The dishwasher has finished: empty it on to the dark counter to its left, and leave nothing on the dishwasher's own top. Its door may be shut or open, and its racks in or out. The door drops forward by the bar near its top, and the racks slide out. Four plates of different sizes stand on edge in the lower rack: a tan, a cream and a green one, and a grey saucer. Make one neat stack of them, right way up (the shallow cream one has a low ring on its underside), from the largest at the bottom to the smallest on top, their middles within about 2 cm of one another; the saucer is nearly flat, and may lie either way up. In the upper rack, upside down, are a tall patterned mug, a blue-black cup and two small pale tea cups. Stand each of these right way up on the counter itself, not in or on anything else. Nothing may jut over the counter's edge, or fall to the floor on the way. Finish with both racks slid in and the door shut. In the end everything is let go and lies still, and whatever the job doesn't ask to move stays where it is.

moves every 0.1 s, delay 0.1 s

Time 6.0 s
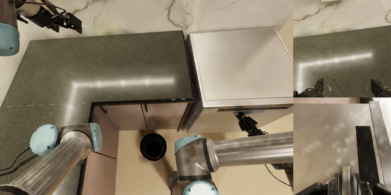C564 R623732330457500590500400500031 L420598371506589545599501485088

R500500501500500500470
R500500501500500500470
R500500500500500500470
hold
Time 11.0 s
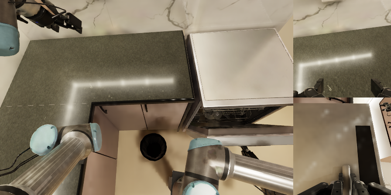C564 R623744285457470585501406467016 L420598371506589545599501485088

R501511477505500500490
R501512478505500500490
R501512478505500500490
R501512478505500500490
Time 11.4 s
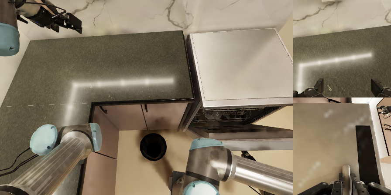C564 R623747280457466584501407463016 L420598371506589545599501485088

R501513478505501500490
R501513477505501500490
R501513478505501500490
R501513478505501499490
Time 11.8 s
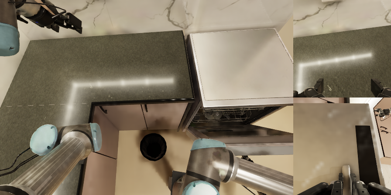C564 R623750274458463582501409459016 L420598371506589545599501485088

R501513479505500499490
R501514479505500499490
R501514479505500500490
R501514479505500500490
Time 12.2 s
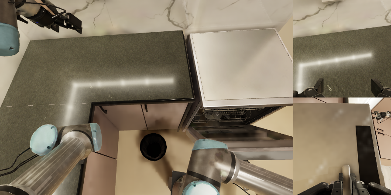C564 R623753269457459581501411455016 L420598371506589545599501485088

R501514479505501500490
R501513480504501500490
R501511484504501500490
R501510486503501500490
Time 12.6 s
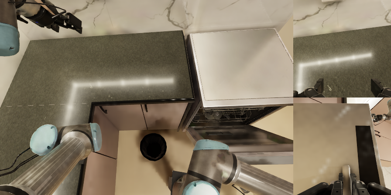C564 R623757264457456579501413451016 L420598371506589545599501485088

R501509487503500500490
R501509488503500500490
R501509488
R501508489503500500490
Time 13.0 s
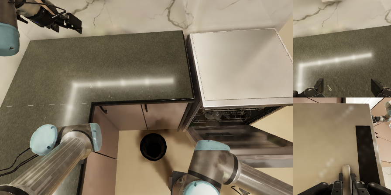C564 R623759261457454578501414449016 L420598371506589545599501485088

R501508490
R501507491
R501507492502501500490
R501506492
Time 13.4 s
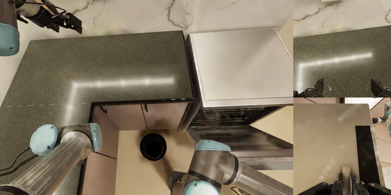C564 R623760259457452577501415448016 L420598371506589545599501485088

R501506493
R501505494502501500490
R501505494
R501504495
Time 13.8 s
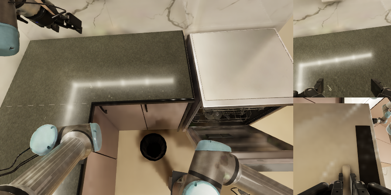C564 R623762257457451576501416446016 L420598371506589545599501485088

R501504495
R501503496
R501503496
R501503496
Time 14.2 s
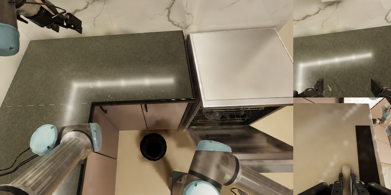C564 R623762256457451576501416446016 L420598371506589545599501485088

R501503496501500500490
R500503496
R500503496
R500503496
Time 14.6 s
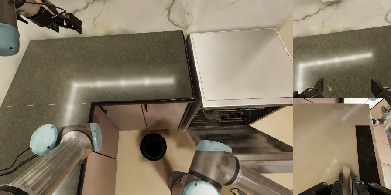C564 R623763256457450575501416445016 L420598371506589545599501485088

R501503496501501500490
R501503496
R501503497
R500502497
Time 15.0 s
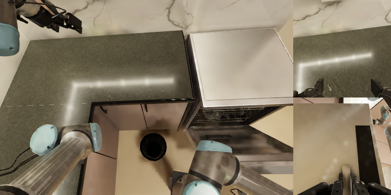C564 R623764255457450575501417445016 L420598371506589545599501485088

R500501498
hold
hold
hold
R500500499501500499519
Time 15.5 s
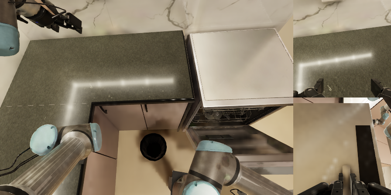C564 R623764255458449575501417444016 L420598371506589545599501485088

R500500500501500500519
R500500500501500500519
R500500500500500500519
R500500500500500500510
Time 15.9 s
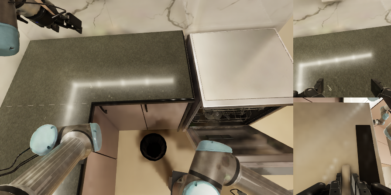C564 R623764254458449575500417444029 L420598371506589545599501485088

hold
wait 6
R499503499493503501500
R499506498486505503500
R498508494480508504500
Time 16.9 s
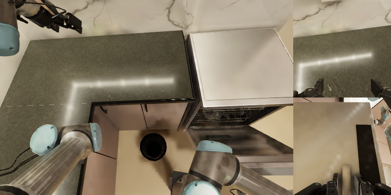C564 R622764254458450576500416445034 L420598371506589545599501485088

R498509489476510504500
R496510485475511504500
R494510483474512504500
R495508485479510503500
